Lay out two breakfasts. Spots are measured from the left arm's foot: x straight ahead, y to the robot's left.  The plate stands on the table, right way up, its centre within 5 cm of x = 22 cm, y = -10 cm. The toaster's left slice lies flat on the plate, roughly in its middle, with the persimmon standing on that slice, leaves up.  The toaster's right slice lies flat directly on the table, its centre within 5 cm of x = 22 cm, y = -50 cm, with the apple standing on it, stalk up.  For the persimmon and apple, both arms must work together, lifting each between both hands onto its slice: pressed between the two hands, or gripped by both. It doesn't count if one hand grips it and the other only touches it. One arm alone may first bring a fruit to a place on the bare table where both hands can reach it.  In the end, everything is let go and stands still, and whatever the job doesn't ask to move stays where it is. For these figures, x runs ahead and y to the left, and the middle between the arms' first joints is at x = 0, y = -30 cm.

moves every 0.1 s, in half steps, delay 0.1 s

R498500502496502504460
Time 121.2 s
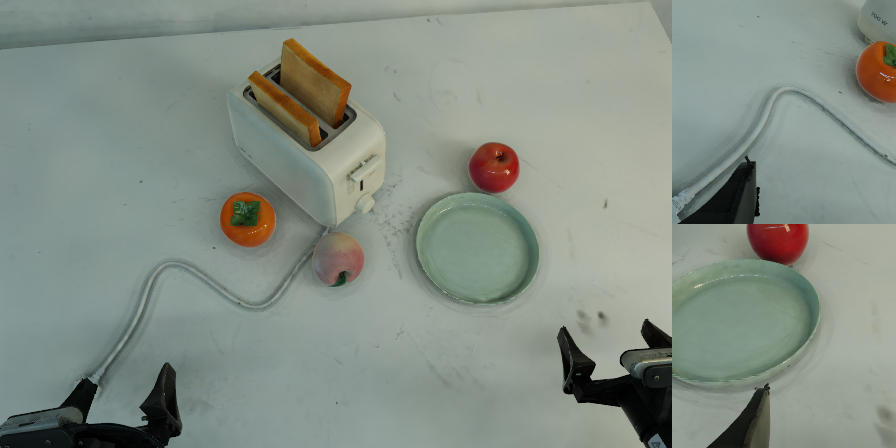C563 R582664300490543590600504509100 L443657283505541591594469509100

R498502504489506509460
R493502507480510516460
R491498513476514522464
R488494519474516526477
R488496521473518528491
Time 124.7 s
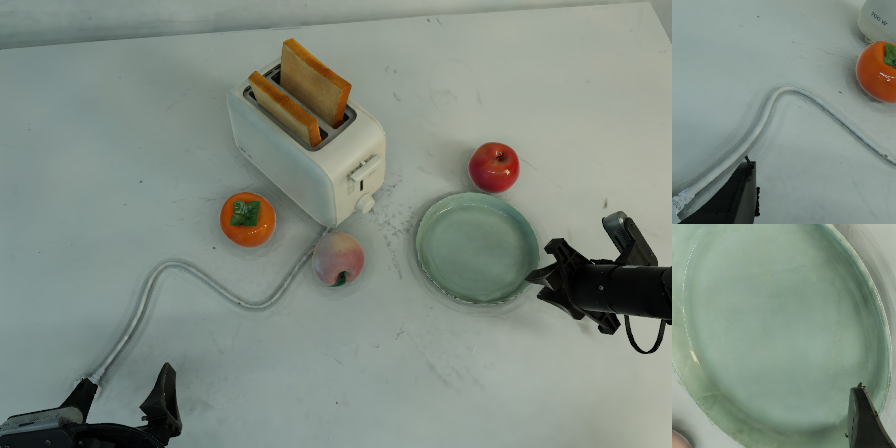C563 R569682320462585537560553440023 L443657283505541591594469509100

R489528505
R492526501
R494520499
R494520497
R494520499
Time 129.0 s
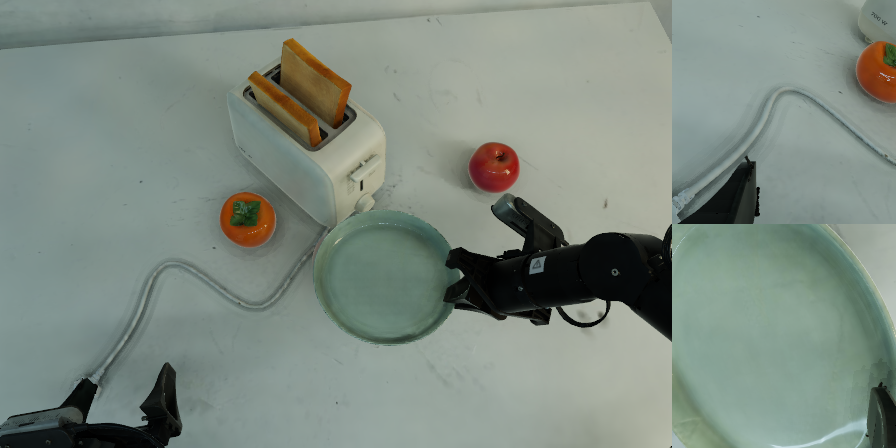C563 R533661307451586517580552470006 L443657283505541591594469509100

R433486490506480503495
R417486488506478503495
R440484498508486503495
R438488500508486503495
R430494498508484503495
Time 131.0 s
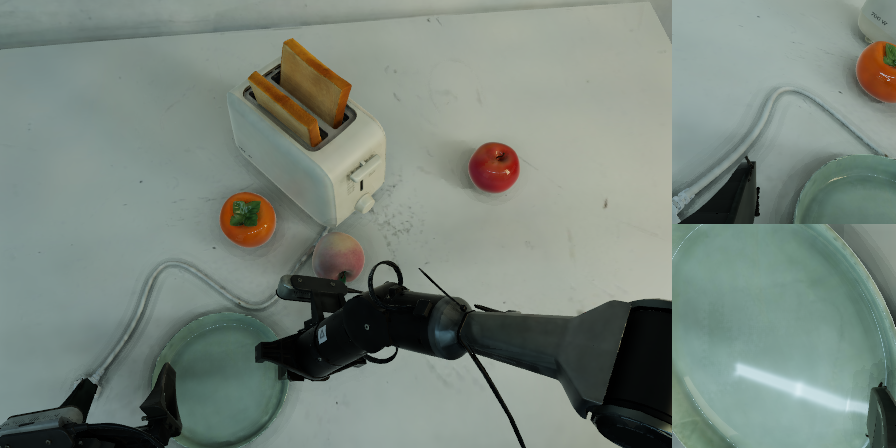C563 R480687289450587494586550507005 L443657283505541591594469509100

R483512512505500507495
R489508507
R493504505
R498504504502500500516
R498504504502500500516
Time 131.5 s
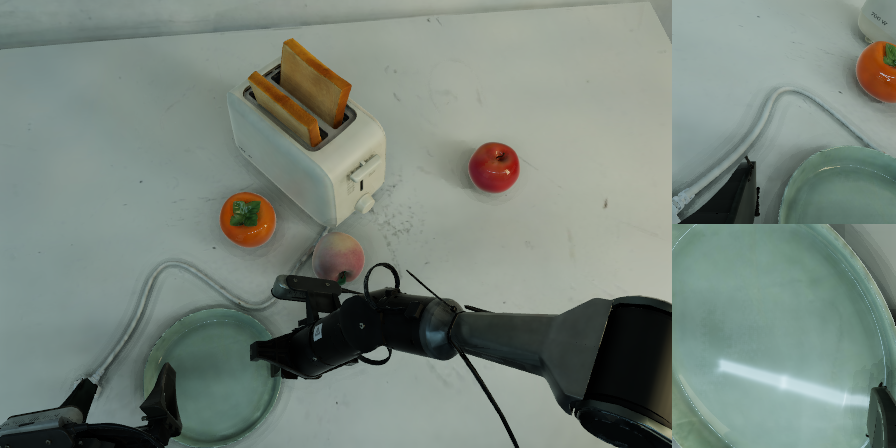C563 R478688291447585496585553508009 L443657283505541591594469509100

R498504504502500500511
R498500504
R496496504
R496496504
R502488504
R508478505
R522456506
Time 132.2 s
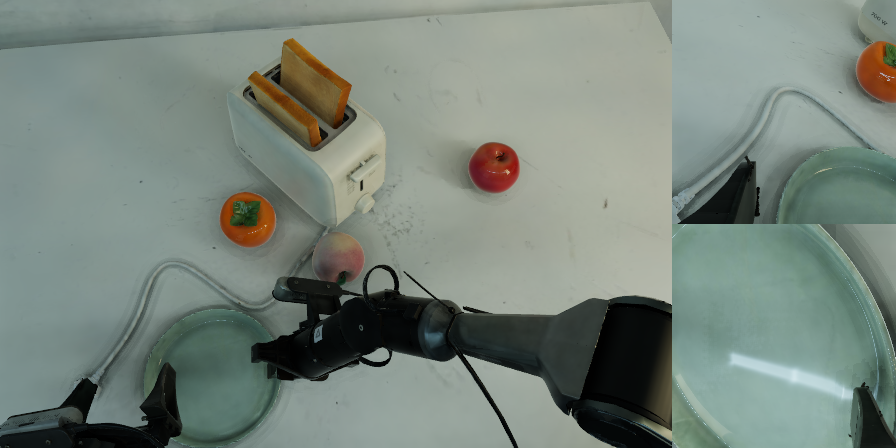C563 R479689290448585495585552507020 L443657283505541591594469509100

R531436509
R539426510
R545424510
R531446509
R517470508
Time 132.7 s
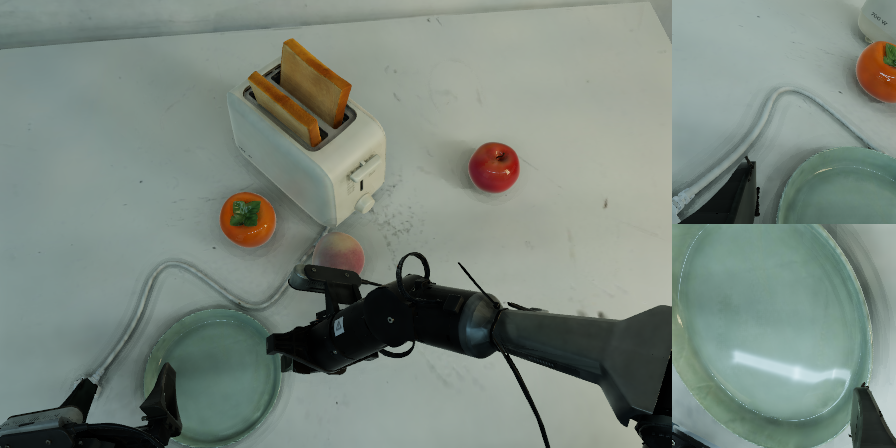C563 R485678290447585495585553507020 L443657283505541591594469509100

R507486507
R505490507
R503490508
R503490508
R503488508
R503488508
R503490508
R503488508
R503488508
R501490506
R501490506
R508480525510498503528
R514470543518498504528
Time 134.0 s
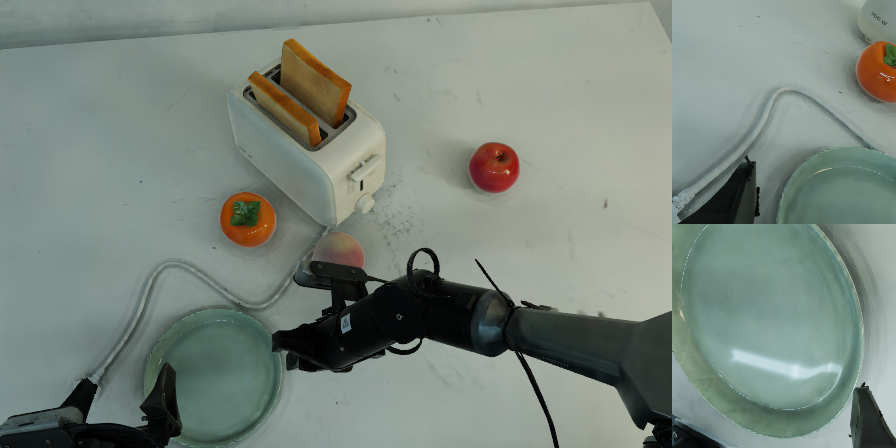C563 R486677291448585495585552507026 L443657283505541591594469509100

R518456566530498503515
R521448580540498504500
R515450578540498506500
R512442587543500508500
R513436594549500509500
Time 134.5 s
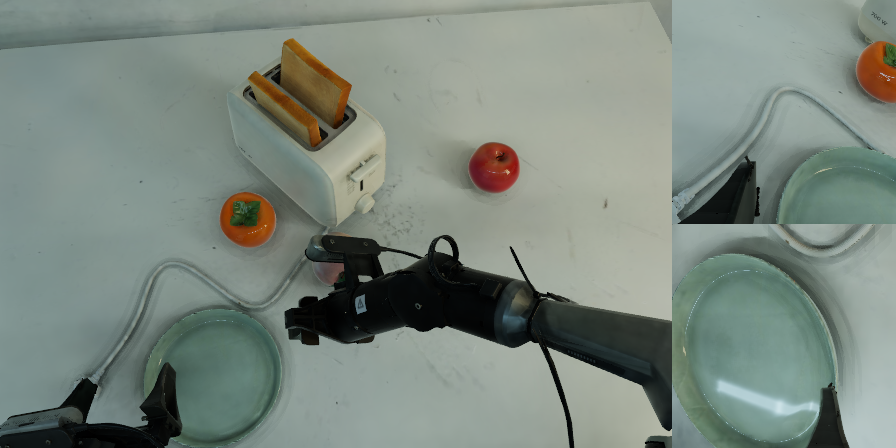C563 R490671301447584509584551517047 L443657283505541591594469509100

R515430602555498509500
R514426604557498509500
R517428600558498507500
R519430596558498507500
R524432593556498507500
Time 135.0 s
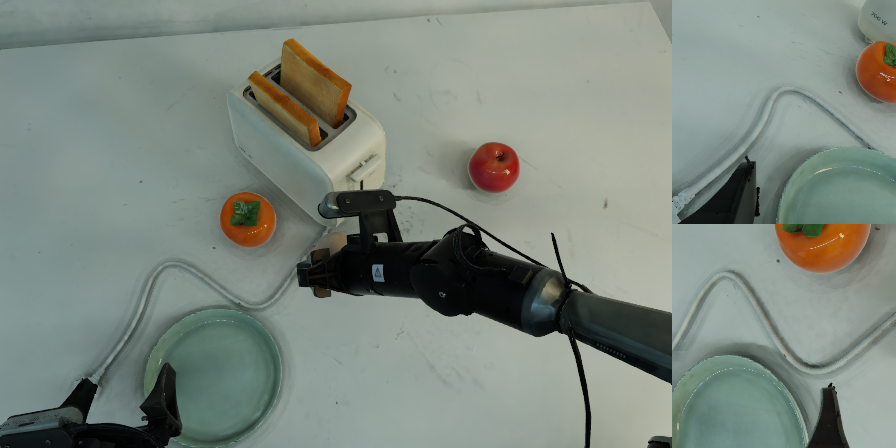C563 R493661319443574535582546535047 L443657283505541591594469509100

R526432591556498507500
R518446566542498506500
R520444564542496504500
R524440568546496504500
R521448558540496504500
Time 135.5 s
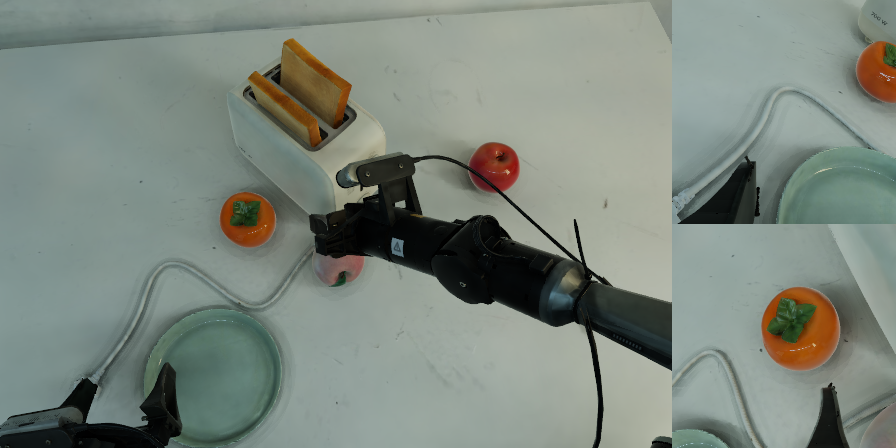C563 R496653334441560554580537547047 L443657283505541591594469509100

R523444560542496506500
R526440567546494506500
R521448554535494507500
R517448556538492506500
R515454556536492503500
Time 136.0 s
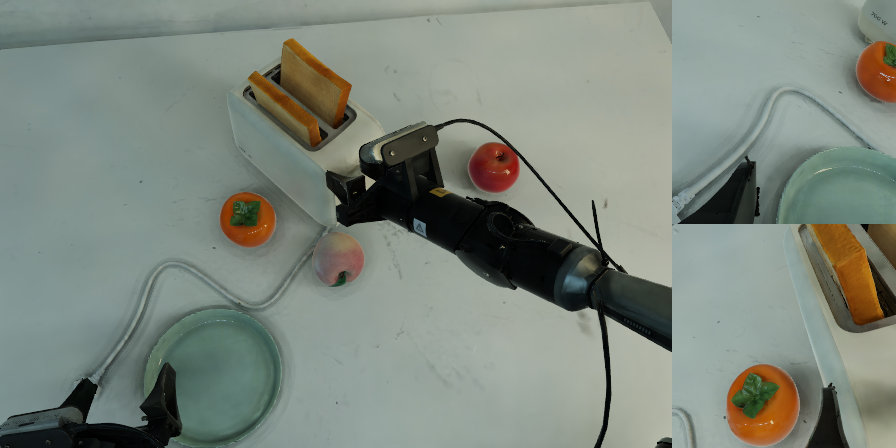C563 R501645345438543566578525557047 L443657283505541591594469509100

R517458558536492503500
R513462551532492503500
R508462545528492503500
R504462541524494502500
R503464534522496504500
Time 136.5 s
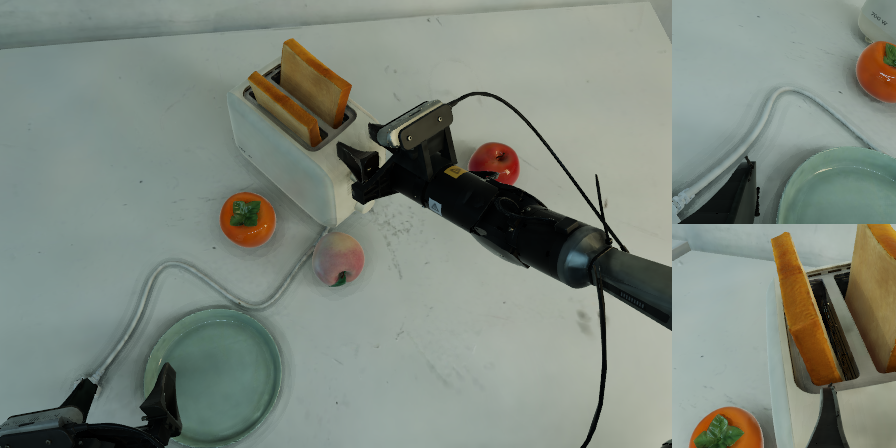C563 R504641354434531569575516564047 L443657283505541591594469509100

R503468530518496504500
R504470526518496504500
R504470526516496501500
R504470526516498503500
R504470524516498501500
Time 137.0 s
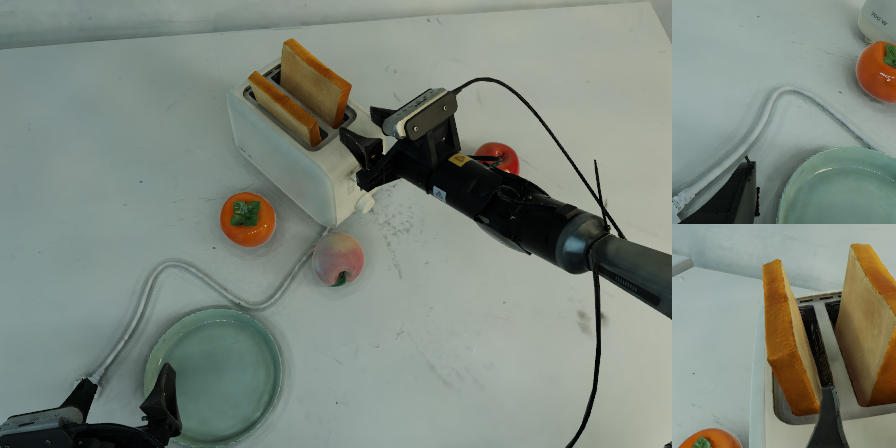C563 R505638359433525570573512567047 L443657283505541591594469509100

R502474518514498501500
R501476514510498501500
R501478512508498501500
R501478510508498501500
R501478510508500503500
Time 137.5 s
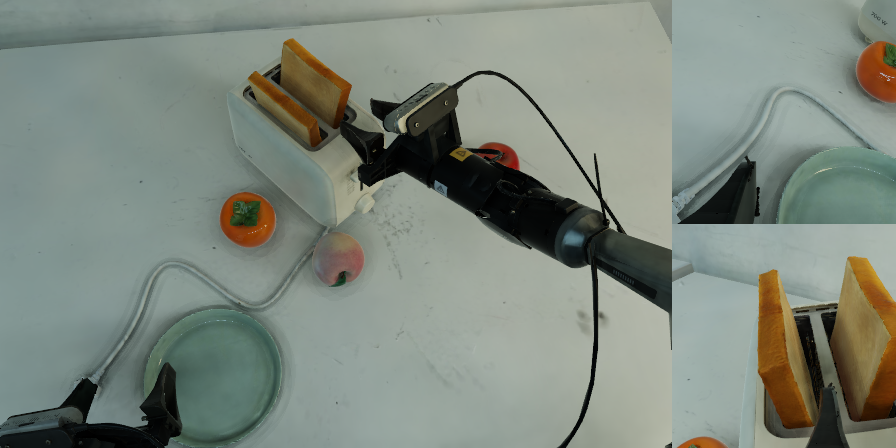C563 R505637360432523569573510568047 L443657283505541591594469509100

R501480510508500503500
R501480510508500503500
R501480510506500503500
R501480510506500503500
R503480510506500503500
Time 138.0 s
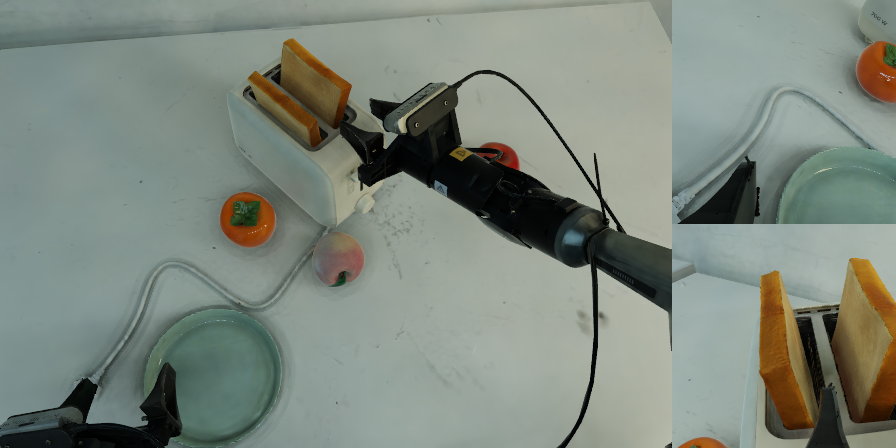C563 R504637360431522569572510568047 L443657283505541591594469509100

R503480510506500503500
R503480510506500503500
R501480508506500501500
R501480508508500501500
R501480508508500501500
R501480508506500501500
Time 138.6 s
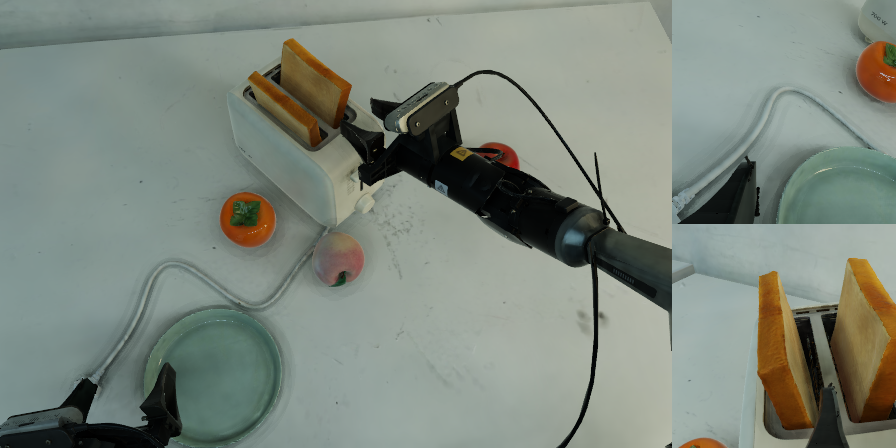C563 R505637360431522569572510568047 L443657283505541591594469509100

R501480508506500503500
R501480508506500503500
R501480508506500503500
R501480508506500501500
R501480508506500501500
R501480508506500503500
R501480508506500503500
R501480508506500503500
R501480508506500501500
R501480508506500501500
R501480508506500503500
R501480508506500503500
R501480508506500503500
R501480508506500503500
R501480508506500501500
R501482508506500501500
R501488506
R502490504
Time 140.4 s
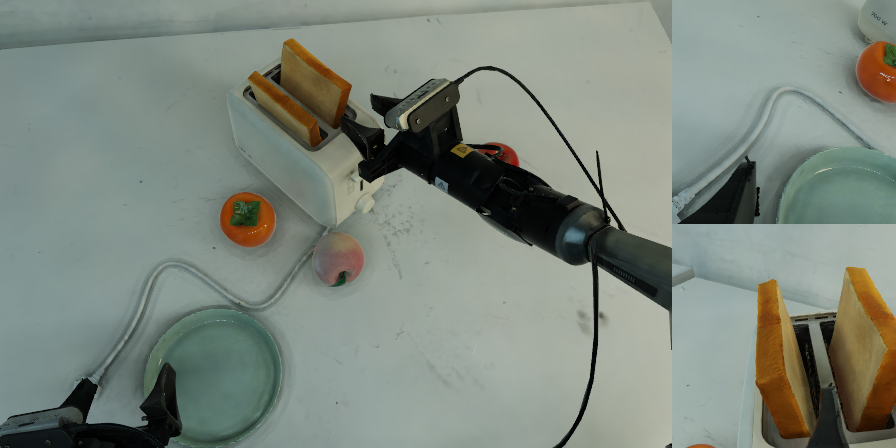C563 R505636361431521570572509568047 L443657283505541591594469509100

R502492504
R495498514
R490504523504498500500
R481514536504496500500
R473522548504494498500
R467520549
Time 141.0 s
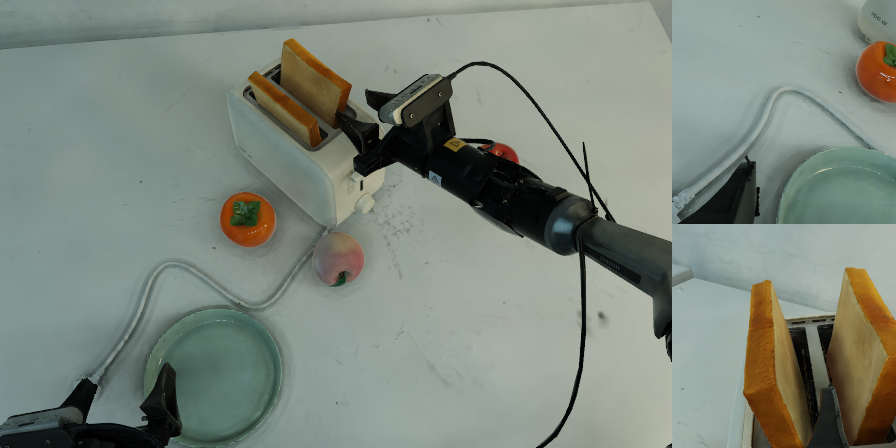C563 R503638365431520569572509569047 L443657283505541591594469509100

R466516545
R469508535
R473506528
R478504520
R481504514
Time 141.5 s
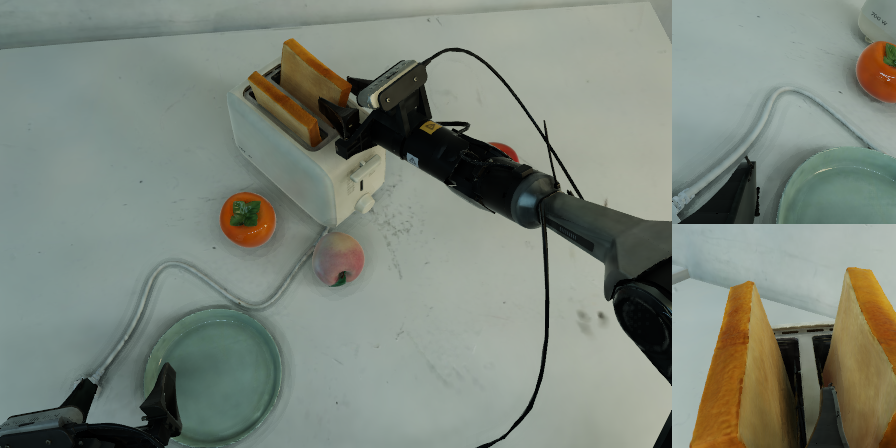C563 R497642373430520568571508570047 L443657283505541591594469509100

R487502507
R492500503
R496500502500500500460
R496498500500500500460
R496498500502500500468
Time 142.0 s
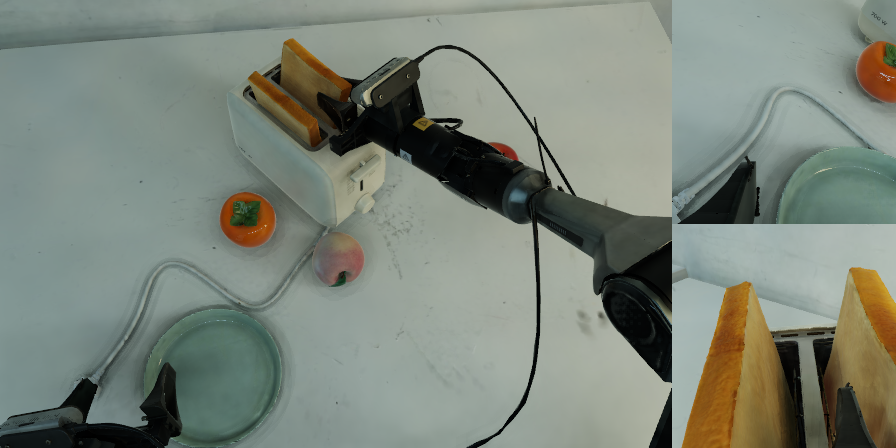C563 R495642375430520568571508570016 L443657283505541591594469509100

R496498500502500500485
R496498500500500500487
R498498500500500500488
R498498500500500500488
R498488500
R498478502
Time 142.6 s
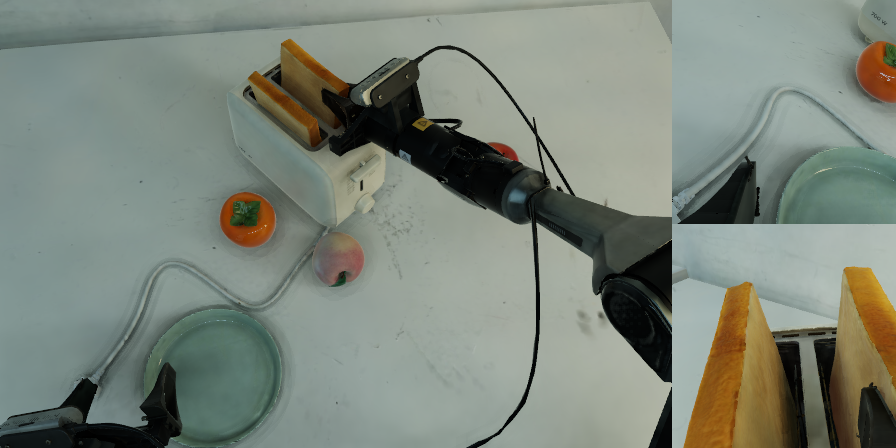C563 R495642375430520568571508570013 L443657283505541591594469509100

R500454502
R502430502
R504412500
R506404501
R508412501
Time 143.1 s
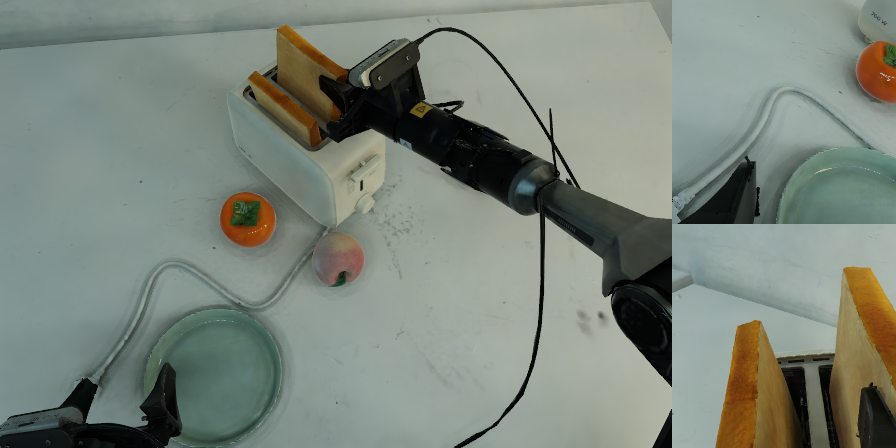C563 R495634375429521568570509571013 L443657283505541591594469509100

R512422503
R512448503
R510466505
R510478505
R510482505
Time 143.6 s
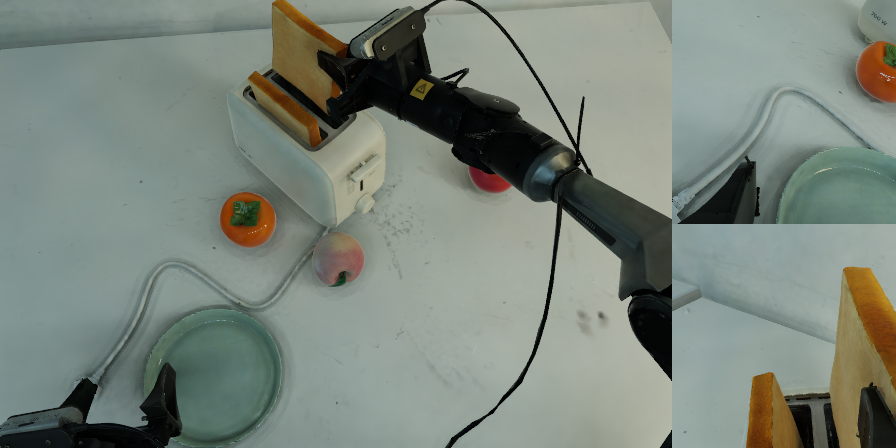C563 R494625375428520567569509571013 L443657283505541591594469509100

R510482505
R510482505
R510482505
R510482505
R510482505
R510482505
R510482505
R508482505
R508482505
R508484503
R506484503
R506484503
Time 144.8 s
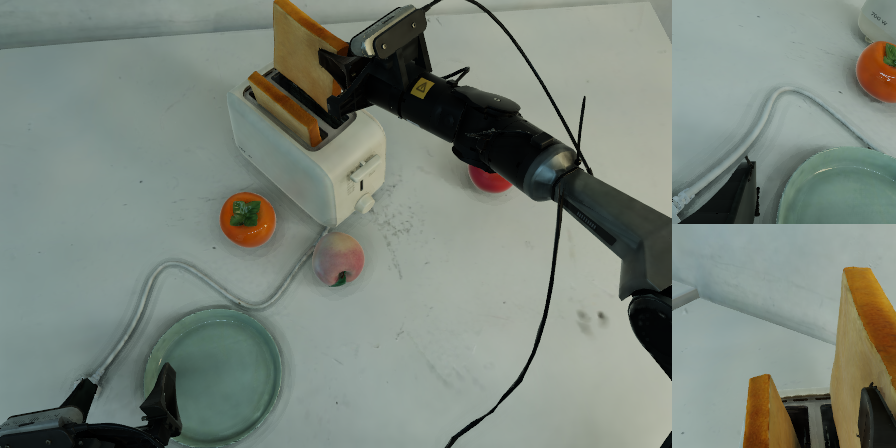C563 R495625375429520567570509571013 L443657283505541591594469509100

R506484501
R506484503
R506486503
R506486503
R506486503
R506486503
R506486503
R506486503
R506486503
R509478493507506493490
R512470483511508485490
R516460459517512473490
R516458437521514464490
R519466421522514458490
R524474418520512456490
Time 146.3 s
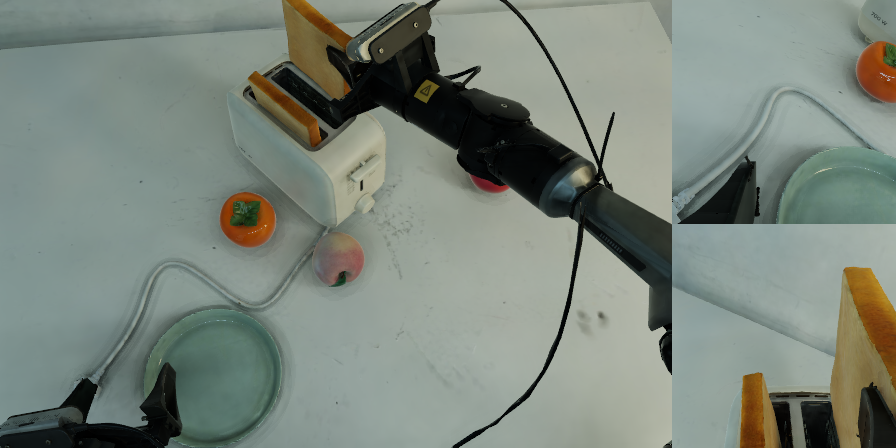C563 R498618369437523574575493566013 L443657283505541591594469509100

R522486440515508467490
R526498440511506467490
R529504430509506465490
R530506437507506469490
R530512433507502467490
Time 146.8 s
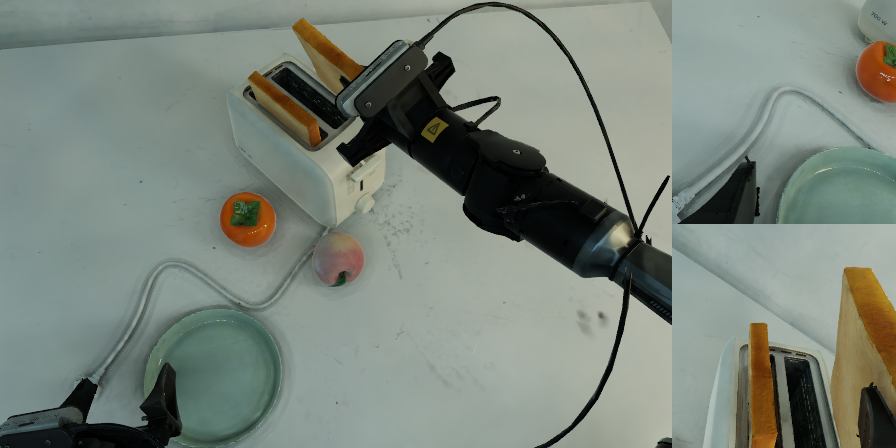C563 R503616354448530580572465560013 L443657283505541591594469509100

R533518429507502465490
R532522435505500466490
R536528435505500466490
R538532433505498464490
R536534435503498466490
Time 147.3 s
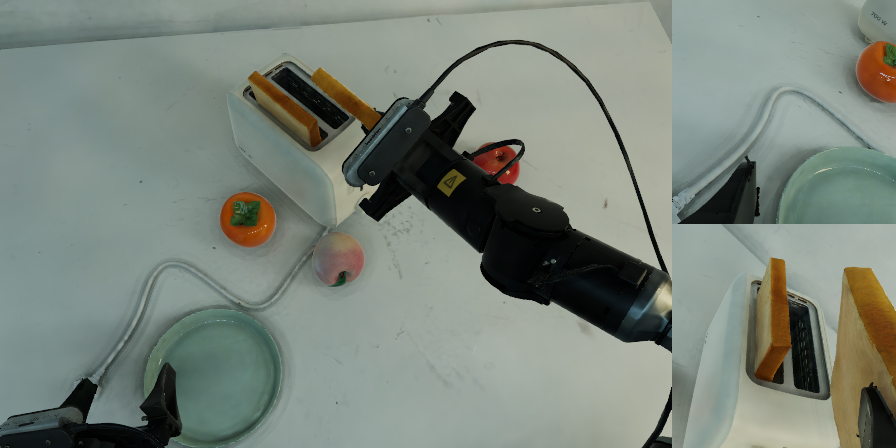C563 R509619342454537581563450559013 L443657283505541591594469509100

R540538437503496464490
R542542438504496462490
R541544444503496466490
R541548446501494466490
R545552446501494464490
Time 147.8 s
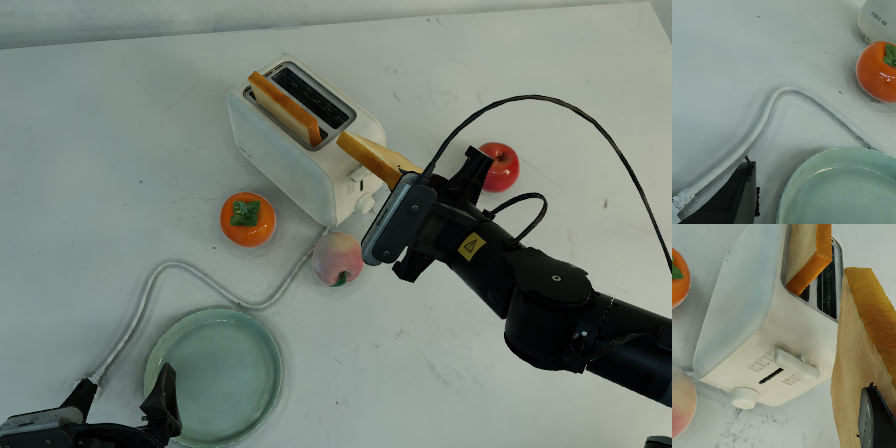C563 R516627329461546580548436560013 L443657283505541591594469509100

R543550450503494464490
R545554450501494464490
R549556450501492464490
R546550456501492466490
R548554458501490466490
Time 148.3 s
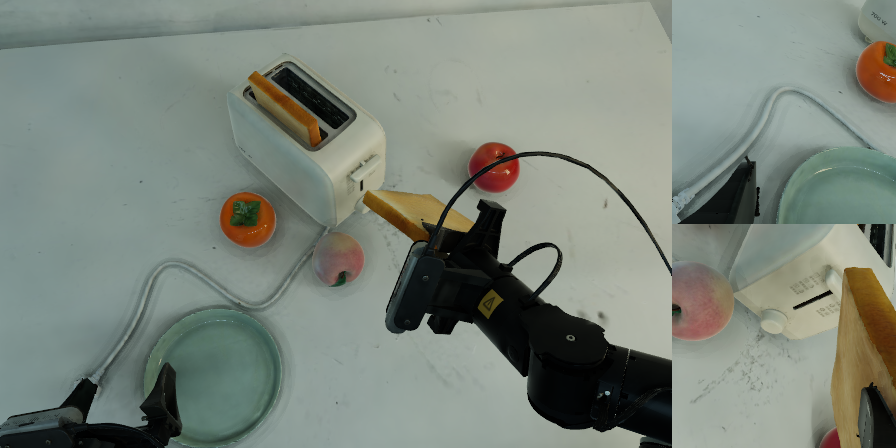C563 R524638318467553578528427562013 L443657283505541591594469509100

R550558458501490464490
R548554462501492466490
R552556463501492466490
R556558463501490464490
R551552467501492466490
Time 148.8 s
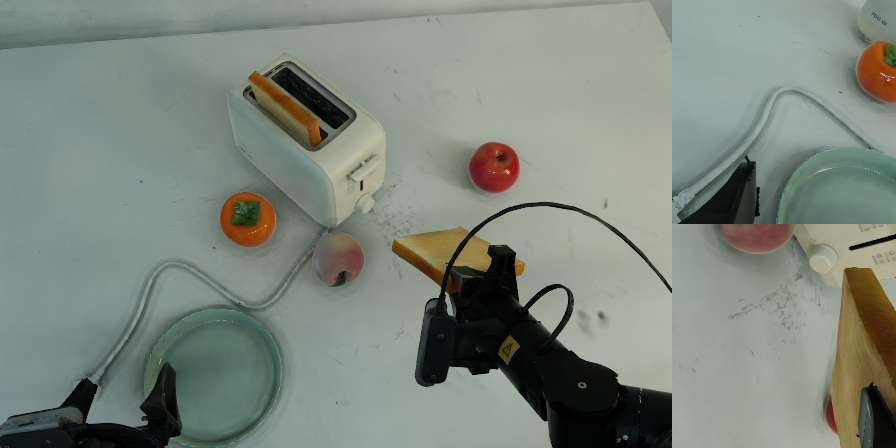C563 R533649310474560576505422563013 L443657283505541591594469509100

R555552469501490466490
R561556472501490464490
R557550475501492466490
R554556479503492468490
R556560479503492468490
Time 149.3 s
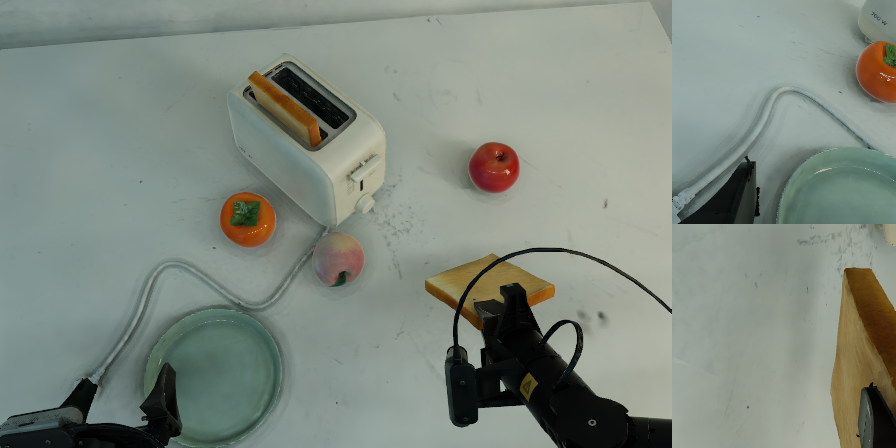C563 R544660303482564574483424562013 L443657283505541591594469509100

R545548486504494474490
R529546495503496484490
R516550501505498492490
R508546503
R504538500
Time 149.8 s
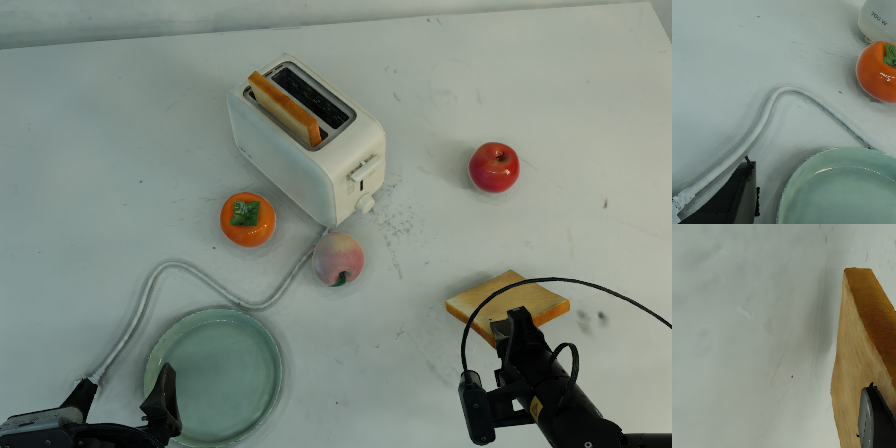C563 R551671301487566574472426561013 L443657283505541591594469509100

R502520500
R504510500
R504506500502498496540
R504504500502498496540
R504504500501500494540
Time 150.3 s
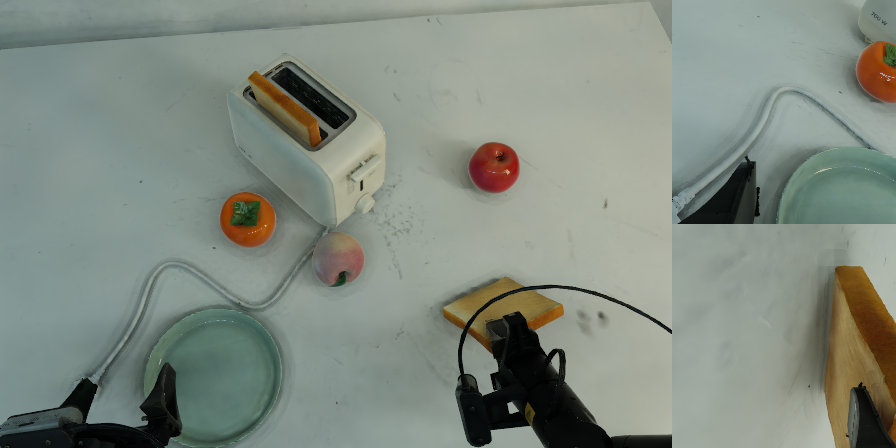C563 R550674301486565574473425561032 L443657283505541591594469509100

R504506500501500494540
R504504500503498494540
R504504500502500496529
R504504500500500496512
R504502500
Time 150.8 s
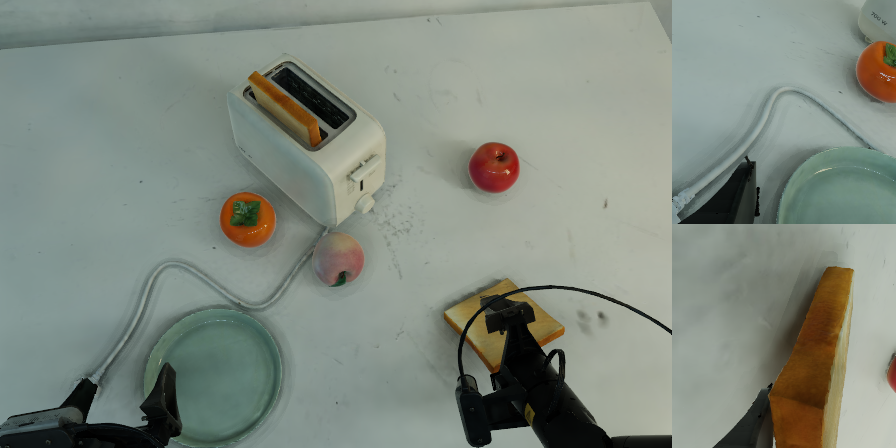C563 R550674301486565574473425561098 L443657283505541591594469509100

R504502500
R504504500
R504504500
R507508495
R509510489
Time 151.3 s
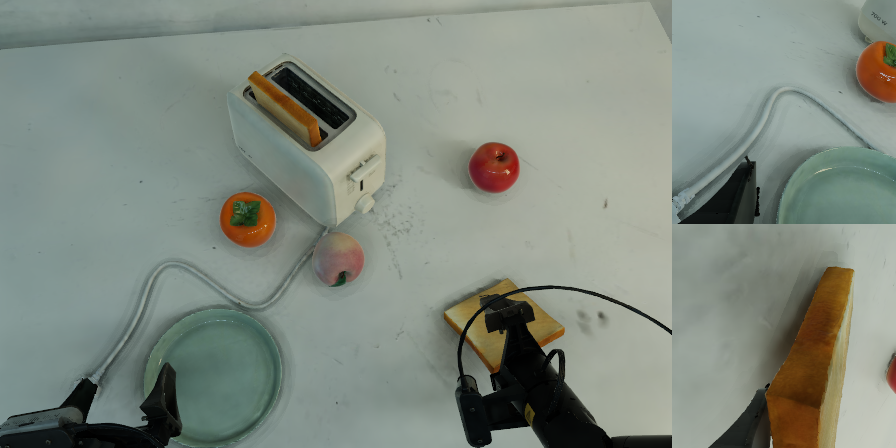C563 R550674301486565574472425560099 L443657283505541591594469509100

R516516479
R524520476
R528520479503504494500
R523514490505504494500
R521510492504504496500
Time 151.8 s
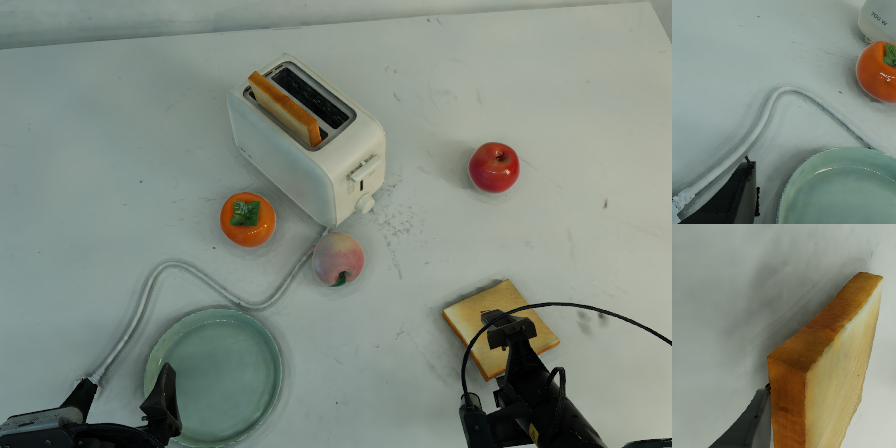C563 R551676296484566573472426561099 L443657283505541591594469509100

R521510492504504496500
R521510492503504494500
R523510492503504494500
R523510492505504494500
R523510494505504494500
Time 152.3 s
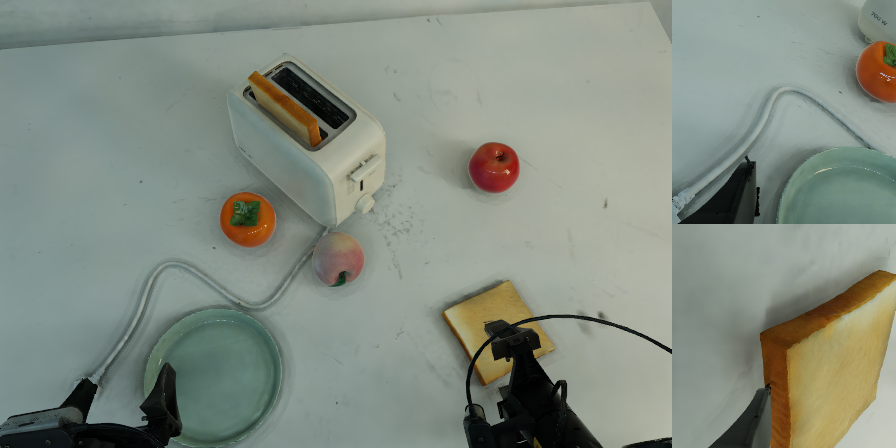C563 R552678293484566573472426561099 L443657283505541591594469509100

R520506498505504494500
R518502504505504494500
R516500505505502494500
R515500507505502494500
R515500507505502494500
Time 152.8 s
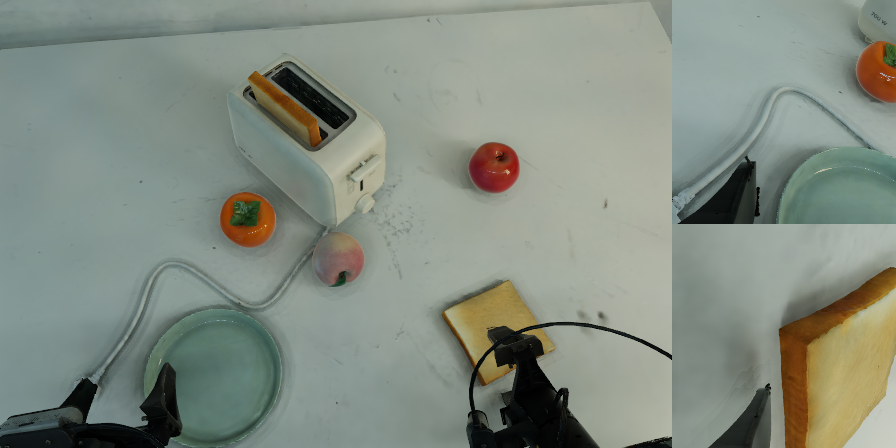C563 R553679292484567573473426561099 L443657283505541591594469509100

R515502507505502492500
R514502505505502492500
R514500505505502494500
R514500505505502494500
R513500507505502494500
R513500507505502494500
R514500505505502494500
R514500505505502494500
R504496500500504500460 L494496503496496502500
R495494493493504505460 L489490507492494501500
R475484486485506515463 L474478520484488504500
R456474480476506524482 L465464531480482504500
R443464489473508532494 L452456542475478506500
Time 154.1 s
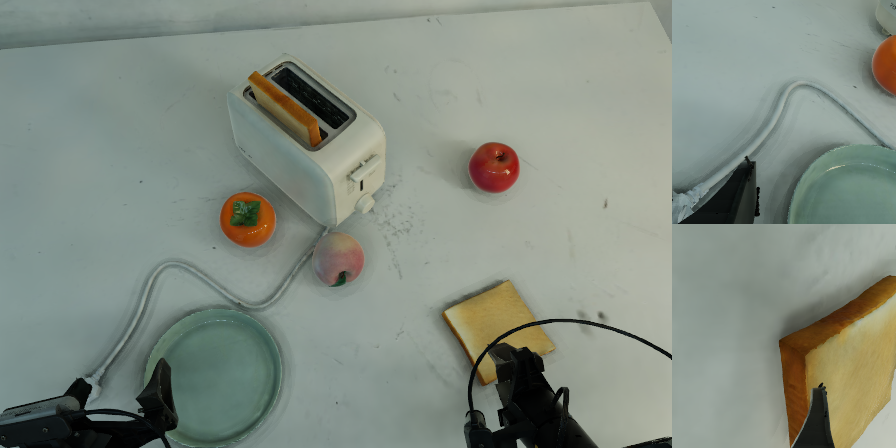C563 R550678290483570570478428566052 L440656284500548588594471516100

R438458498473510534500 L443452549475476506500
R438452516479510536500 L439456549475478506500
R439448528485510535500 L439462547473480506500
R453458528489508527500 L453476534478488504500
R458460538492508525500 L453480532478488502500
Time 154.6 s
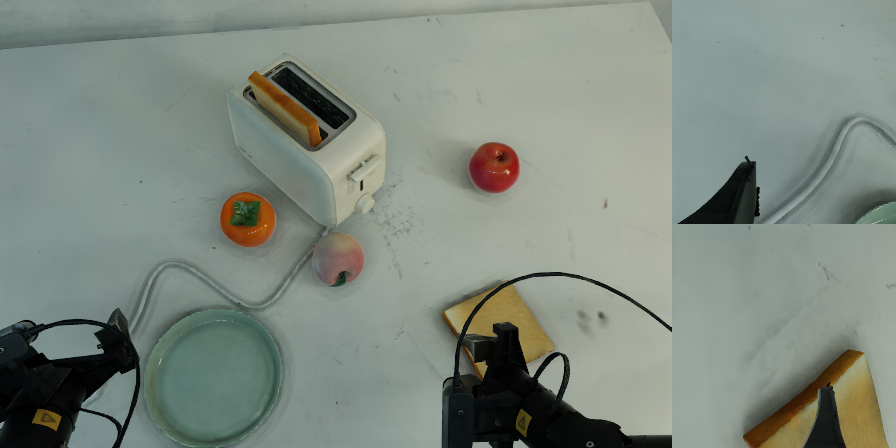C563 R537669292470574560500437578049 L429648294485562577591479535100

R459458548493510528500 L449482531476488502500
R457458552495510528500 L449480533476488500500
R457460556495510528500 L466486521484492501500
R458464562495510528500 L483496508490498501500
R460466565495508528500 L494502501
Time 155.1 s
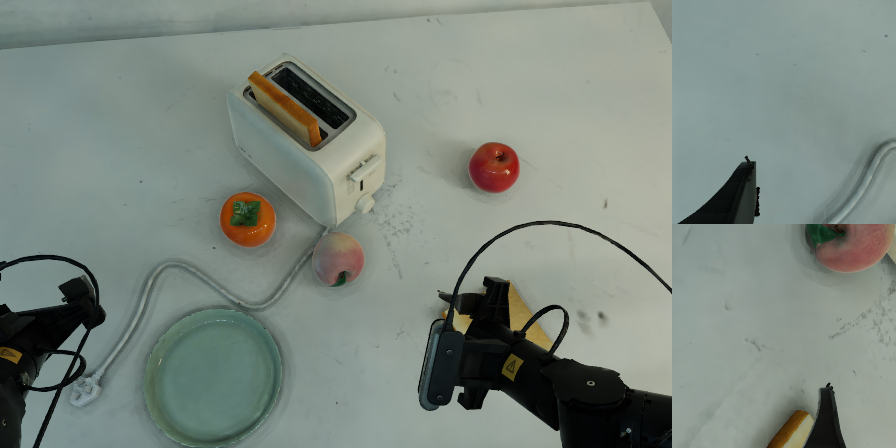C563 R529659303461569560519442579049 L420644301479571567588484544100

R460466567495508530500 L496502500
R459466569495506532500
R462470563495506532500
R458470564495504534500
R456470566495504536500
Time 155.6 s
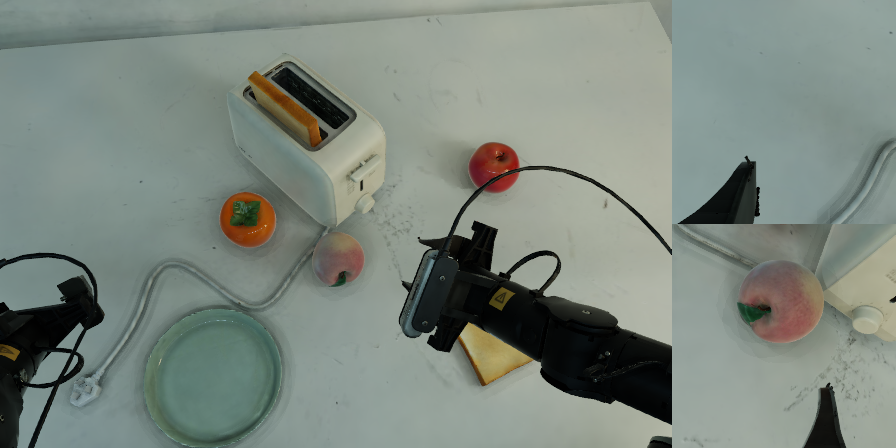C563 R522652317451562561536451579049 L419644301479572566588485544100

R461472555497504530500
R461470555497504534500
R458466558496504538500
R465472549497504532500
R461468549497504534500
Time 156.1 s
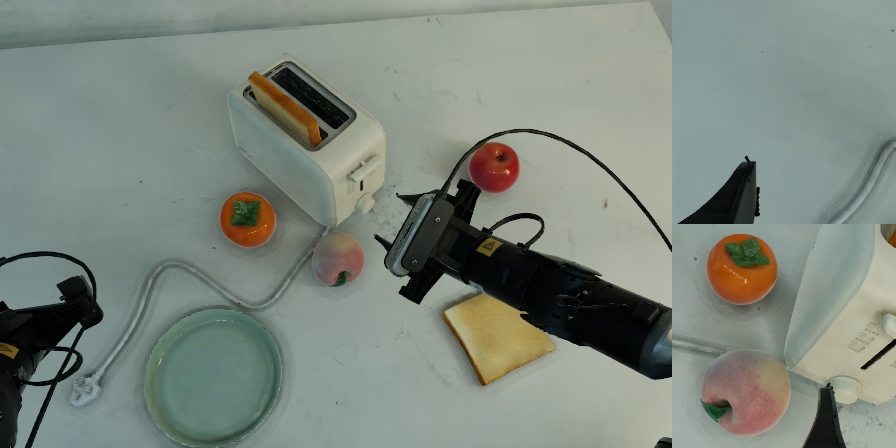C563 R514646329440550562550463578049 L419644301479573565589486544100

R459466554498502538500
R466472545499502530500
R468472545499504532500
R470472545499506530500
R469472547501506530500
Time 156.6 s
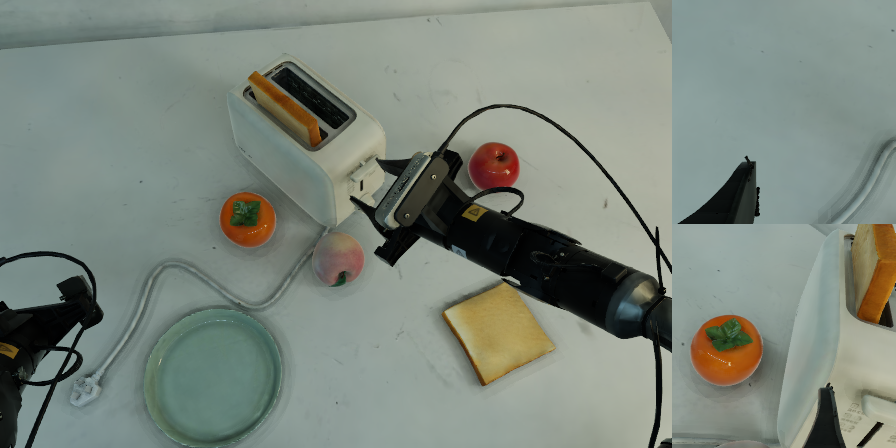C563 R506640338432537563559476577049 L419644301479573565589486544100

R481480532502504522500
R485484529502504518500
R487488529501504516500
R487488529501504516500
R487488527501504514500
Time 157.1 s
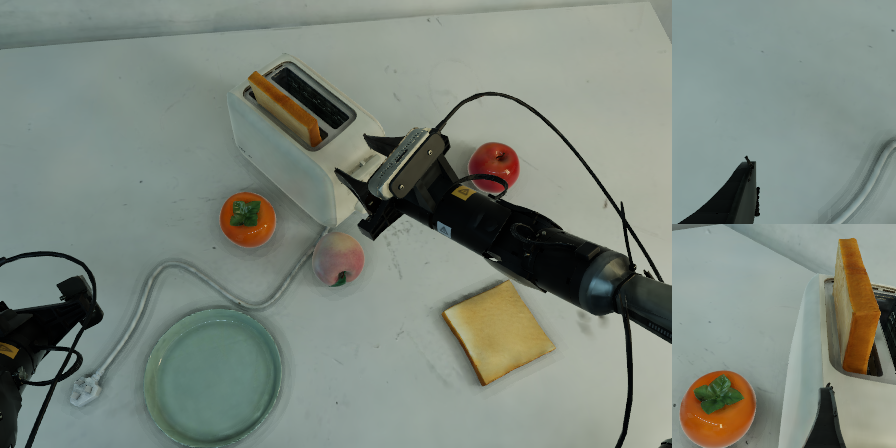C563 R502637345430528566564485575049 L419644301479573565589486544100

R490490523501502512500
R490490521503502510500
R492492519501502510500
R492492519501504512500
R494492518501504510500
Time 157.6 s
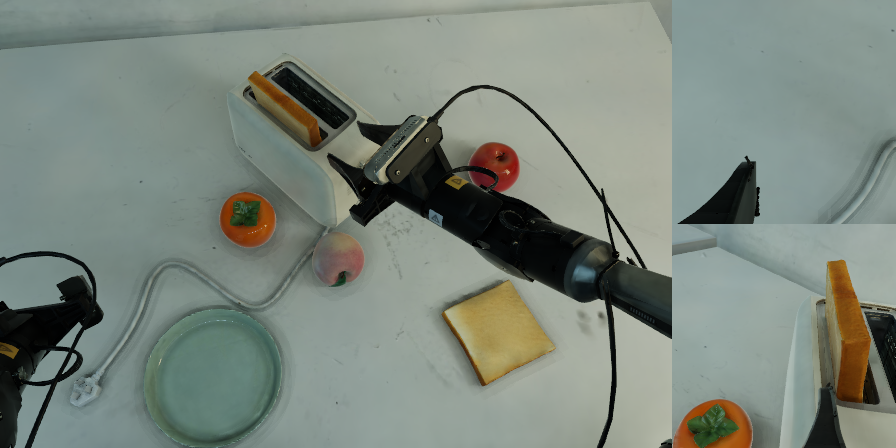C563 R500636349429523567566489574049 L419644301479573565589486544100

R495494512501502506500
R497496508
R498496504
R498498504
R498498504
R498498504
R498498504
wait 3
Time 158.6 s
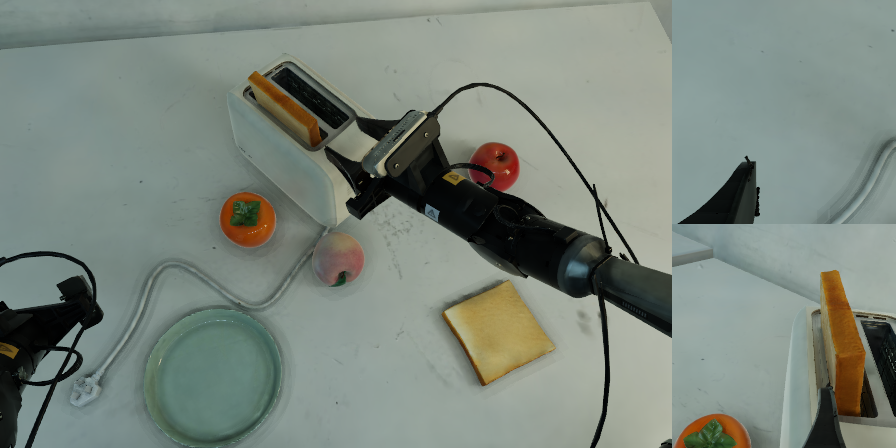C563 R500635350429520567567491573049 L419644301479573565589486544100

hold
hold
hold
R493506509
R484512517
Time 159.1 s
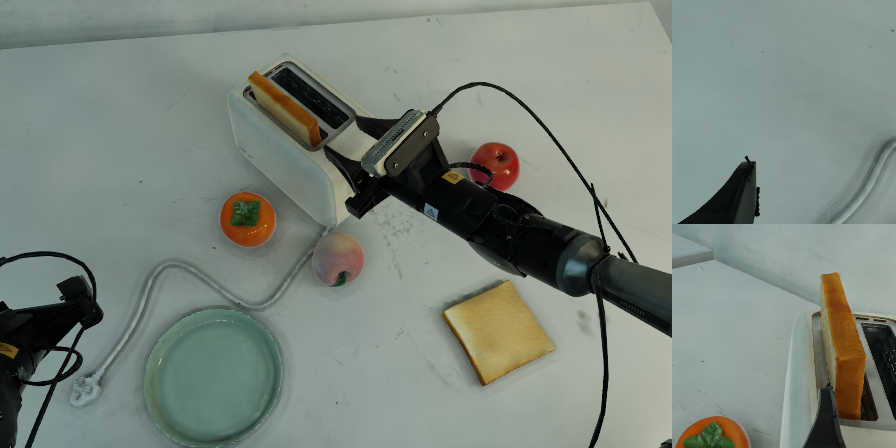C563 R499635351429520568567491573049 L419644301479573565589486544100

R471520529
R460526538502502500500
R454524538
R454522536
R459514526
